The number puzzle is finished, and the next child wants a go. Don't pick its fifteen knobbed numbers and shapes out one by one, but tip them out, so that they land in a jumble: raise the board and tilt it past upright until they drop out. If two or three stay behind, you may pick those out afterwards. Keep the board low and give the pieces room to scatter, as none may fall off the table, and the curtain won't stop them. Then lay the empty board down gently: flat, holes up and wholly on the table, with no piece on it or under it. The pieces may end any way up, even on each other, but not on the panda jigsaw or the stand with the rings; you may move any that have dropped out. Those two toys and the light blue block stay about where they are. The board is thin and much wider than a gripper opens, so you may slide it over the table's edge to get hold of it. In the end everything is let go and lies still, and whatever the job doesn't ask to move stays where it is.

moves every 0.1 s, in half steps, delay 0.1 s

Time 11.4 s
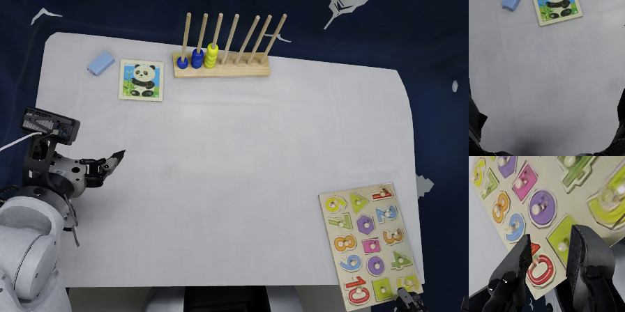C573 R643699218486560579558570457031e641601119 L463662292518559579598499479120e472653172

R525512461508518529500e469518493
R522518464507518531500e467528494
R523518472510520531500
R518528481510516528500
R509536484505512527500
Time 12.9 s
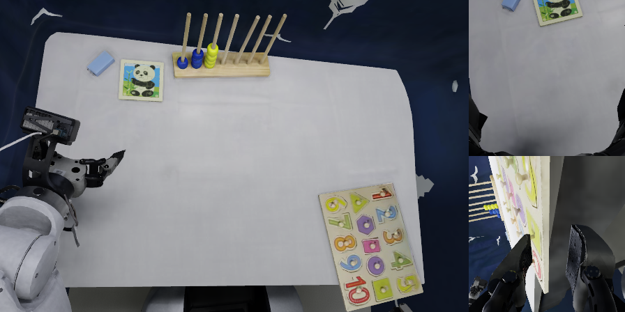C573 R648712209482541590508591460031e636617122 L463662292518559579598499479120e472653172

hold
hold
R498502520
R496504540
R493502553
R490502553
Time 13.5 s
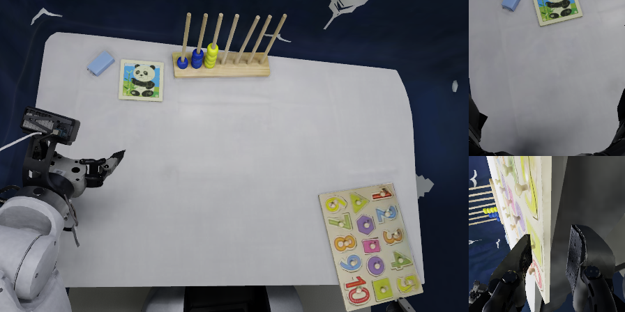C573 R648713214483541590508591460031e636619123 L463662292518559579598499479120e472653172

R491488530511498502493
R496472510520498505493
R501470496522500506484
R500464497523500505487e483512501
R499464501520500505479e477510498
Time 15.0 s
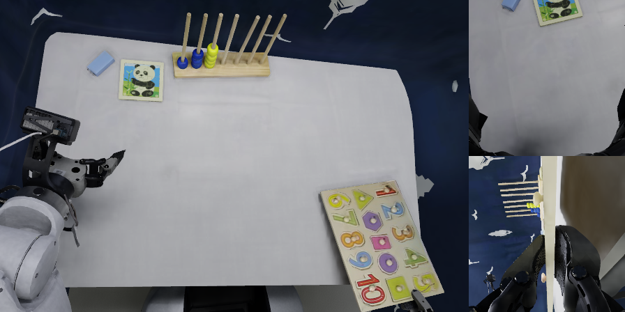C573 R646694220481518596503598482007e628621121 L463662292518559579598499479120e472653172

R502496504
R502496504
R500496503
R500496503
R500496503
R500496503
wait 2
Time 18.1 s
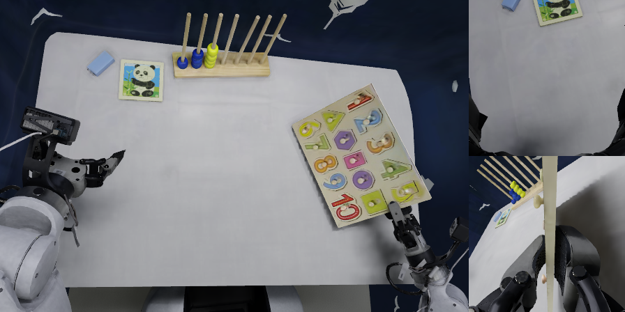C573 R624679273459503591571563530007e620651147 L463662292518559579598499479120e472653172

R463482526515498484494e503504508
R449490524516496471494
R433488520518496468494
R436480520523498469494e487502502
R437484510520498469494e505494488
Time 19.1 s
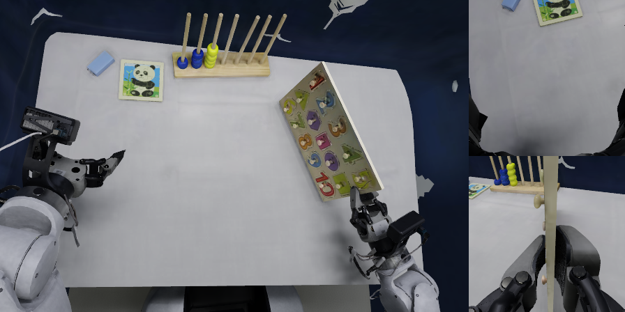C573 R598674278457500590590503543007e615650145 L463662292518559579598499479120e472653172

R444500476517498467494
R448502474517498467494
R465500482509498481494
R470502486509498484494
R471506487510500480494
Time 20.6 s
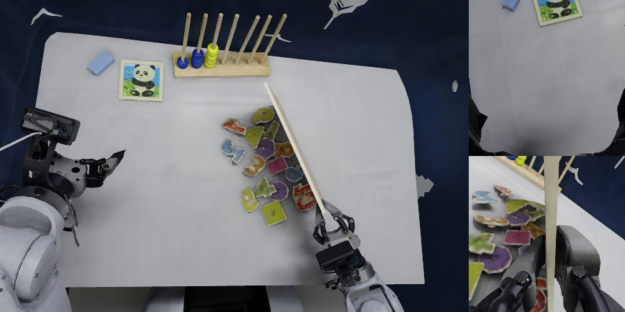C573 R580677270456501590579454540007e616646140 L463662292518559579598499479120e472653172

R496504496
R496502496
R496502496
hold
hold
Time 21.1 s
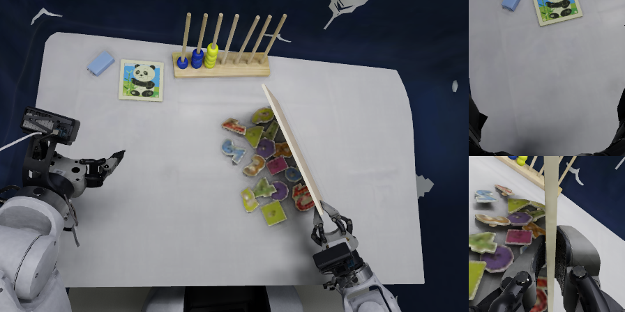C573 R580678270456501590579453540007e616645139 L463662292518559579598499479120e472653172

hold
hold
R524490506494500513494
R549482512488500525494
R572474519489504530494
R576476521487506532494
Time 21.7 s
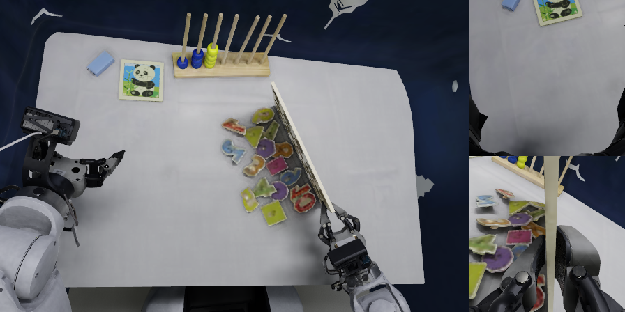C573 R587676271455501590585470543007e616646140 L463662292518559579598499479120e472653172

R550482516494504519494
R549484515492506520494
R559484516489506530494
R576482518489510533494
R573486518487510535494
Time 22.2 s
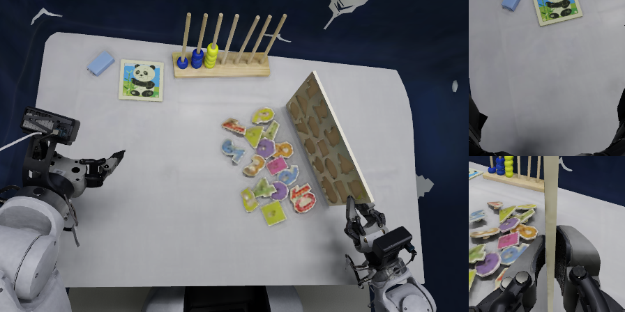C573 R600673274459500591591494541007e616647141 L463662292518559579598499479120e472653172

R570492515487510535494e503510511
R569496514490512534494e508508512
R564502510489510533494
R560504509489510533494
R559502510489512533494
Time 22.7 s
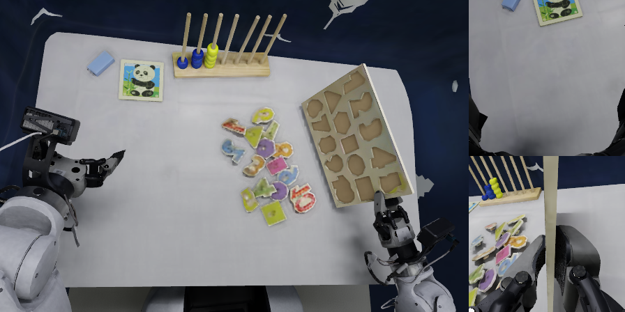C573 R618672277469499595590532529007e616648143 L463662292518559579598499479120e472653172

R554502509487512535494
R551500509486514533494
R547500508485514532494
R543496506486514533494
R538494505487512532494
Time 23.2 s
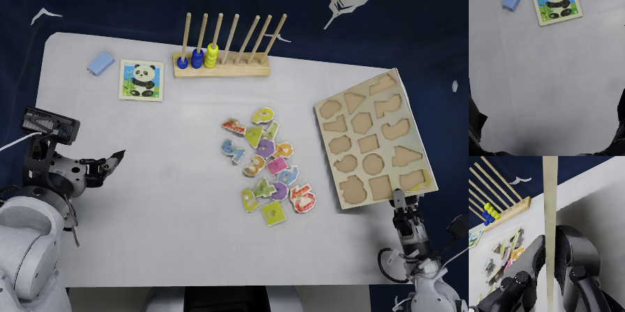C573 R630674278481505598578562511007e616649144 L463662292518559579598499479120e472653172

R534496504487514532494
R533498503487514532494
R528500502489514533494
R528502499490514532494
R522504496490514532494
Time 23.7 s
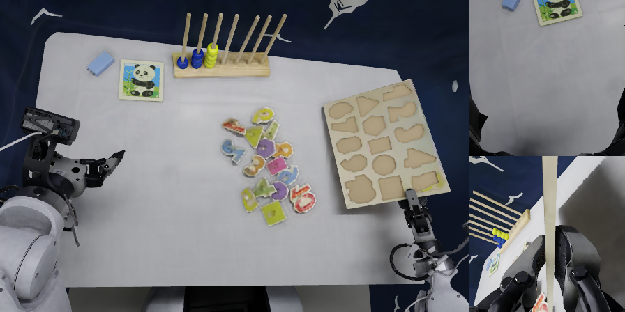C573 R638677278491514599555583493007e614649145 L463662292518559579598499479120e472653172

R520508496489516533494
R515512495490516534494
R512514492493516534494
R512520490494514533494e491496498
R509526487496514534494e497496494
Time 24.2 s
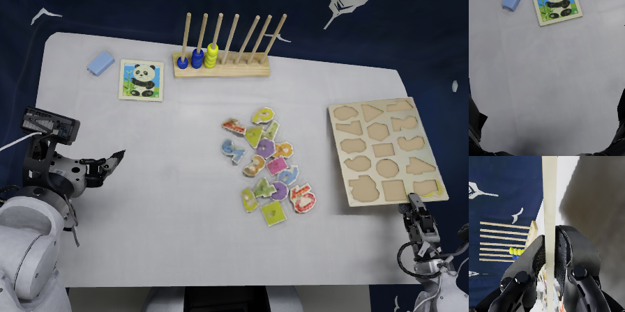C573 R642681276500522598525594479007e609649145 L463662292518559579598499479120e472653172

R506540484495514536494
R501546484496512537494
R501542490497508524514
R503534497498504511500e514502499
R501540496483502504515e527500495
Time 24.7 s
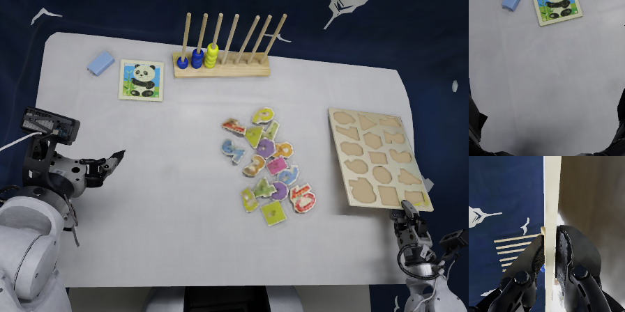C573 R643691273503526596499597474018e608649145 L463662292518559579598499479120e472653172

R497550492469498501506
R498524496480498501500
R500516500487498499508
R499522501484498499508
R499522501484498499505
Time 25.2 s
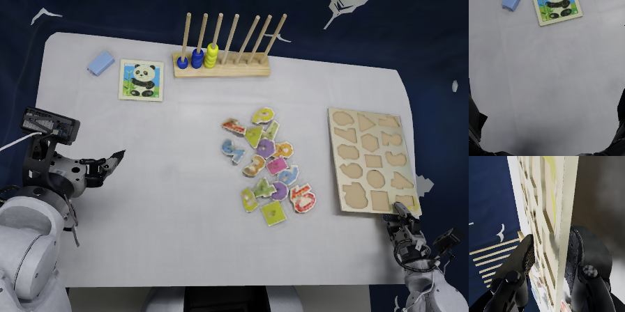C573 R643702271503546589498589454031e612650145 L463662292518559579598499479120e472653172

R499516504487500499500
R499512504490500499500
R497508506493498499507
R500506506493498499507
R500508506493500499500
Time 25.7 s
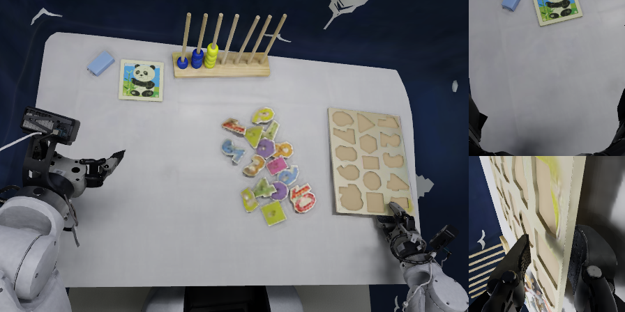C573 R643707271503556583498583444037e613651147 L463662292518559579598499479120e472653172

R500510506494500500500
R497506506496498502500
R499502504
R499498504
R499498504
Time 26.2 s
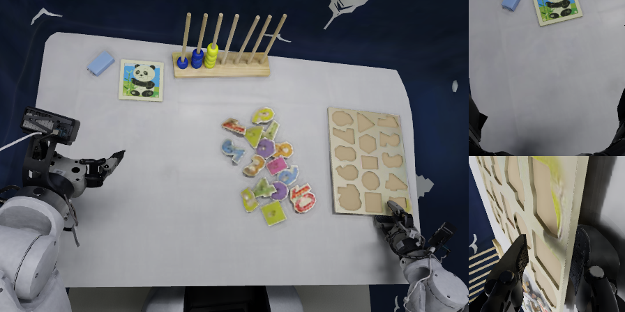C573 R643708271503559581498581441038e614652148 L463662292518559579598499479120e472653172

R499498504
hold
hold
hold
R500500497490500499500
R501502493479500500500
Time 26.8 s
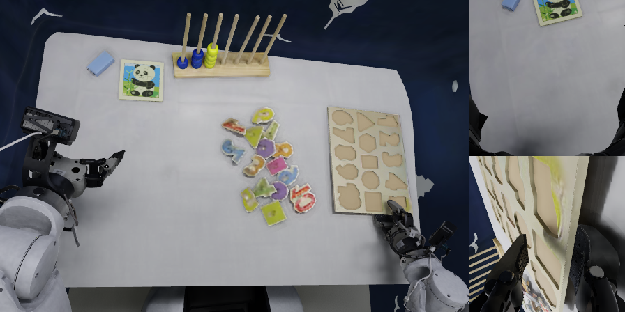C573 R643709271502561579498579439038e615652149 L463662292518559579598499479120e472653172

R500500492479500500500
R499498489482500499500
R499500486482500499500
R499500483482500499500
R499498475486500501500
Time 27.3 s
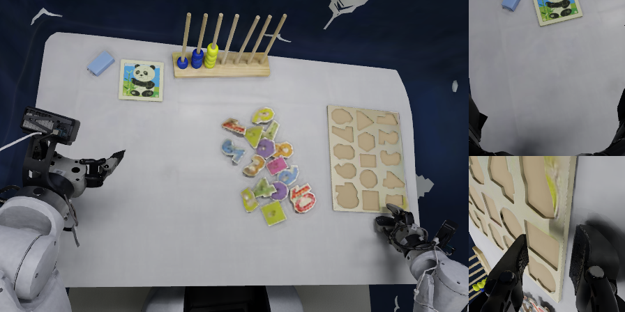C573 R643709267502575566498566425038e618652149 L463662292518559579598499479120e472653172

R500496467490500499500
R501486452496500499506
R500474443503500500506
R502452445506500500520
R505434447506502500517
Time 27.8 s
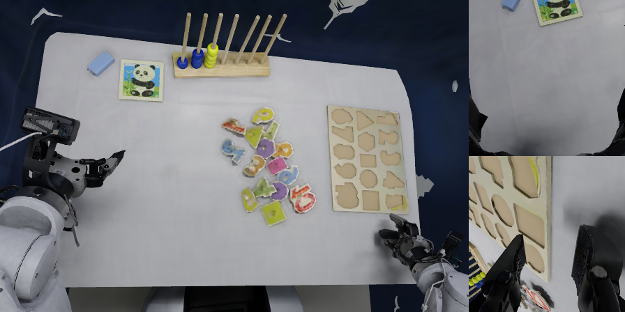C573 R642704258502575566498566425049e616648142 L463662292518559579598499479120e472653172

R504434463508502500521e468464460
R503448473508502500512e470470470
R504474484504502498507
R505492491
R504502496
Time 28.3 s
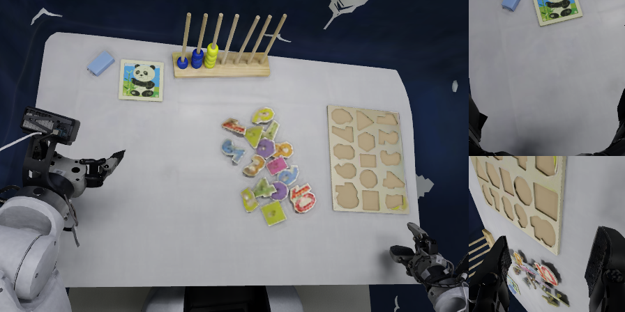C573 R642693253502571570498570429070e612641135 L463662292518559579598499479120e472653172

R503500497
R503500497
R503500497
R503500497
hold
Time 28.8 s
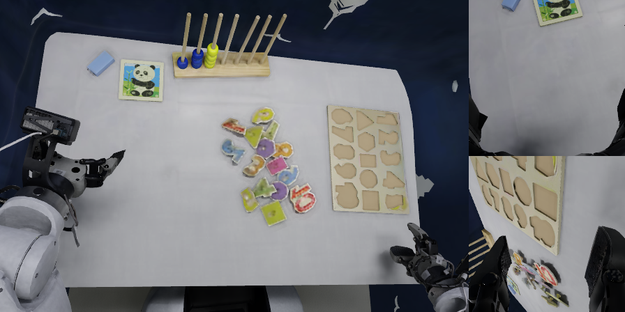C573 R642693253502571570498570429070e612641135 L463662292518559579598499479120e472653172

hold
hold
hold
hold
hold
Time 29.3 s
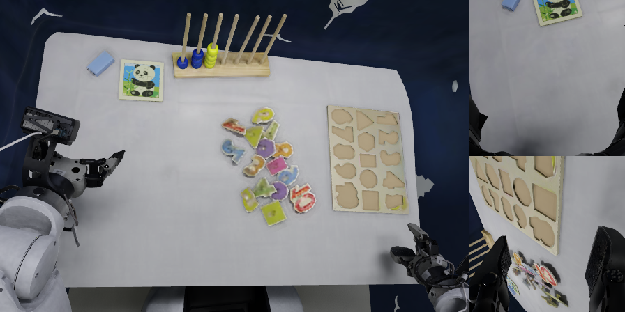C573 R642693252502571570498570429070e612641135 L463662292518559579598499479120e472653172

hold
hold
hold
hold
hold
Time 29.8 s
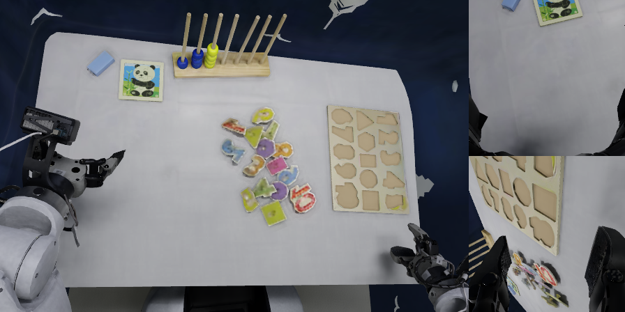C573 R642693252502572570498570429070e612641135 L463662292518559579598499479120e472653172

done
